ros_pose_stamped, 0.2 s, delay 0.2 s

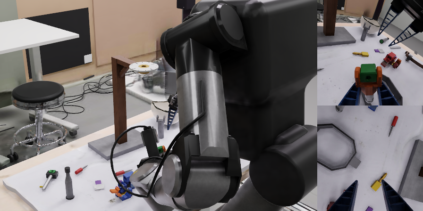R 311 -67 129, 19 35 -92, 92 27 29, 38. L 240 66 108, 64 -74 -21, -66 -67 34, 22. Camera -554 884 768, 65 -65 -40, -71 -70 0
right_pose: {position: {x: 0.3111, y: -0.0668, z: 0.1287}, orientation: {x: -0.568, y: -0.798, z: -0.200, w: 0.026}}
right_gripper: {position: 0.0376}
left_pose: {position: {x: 0.2405, y: 0.0657, z: 0.1082}, orientation: {x: 0.754, y: -0.194, z: 0.515, w: 0.359}}
left_gripper: {position: 0.0219}

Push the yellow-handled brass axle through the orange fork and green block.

right_pose: {position: {x: 0.3253, y: -0.0792, z: 0.1117}, orientation: {x: -0.650, y: -0.733, z: -0.194, w: 0.046}}
right_gripper: {position: 0.0377}
left_pose: {position: {x: 0.2406, y: 0.0659, z: 0.1084}, orientation: {x: 0.754, y: -0.193, z: 0.515, w: 0.360}}
left_gripper: {position: 0.0000}
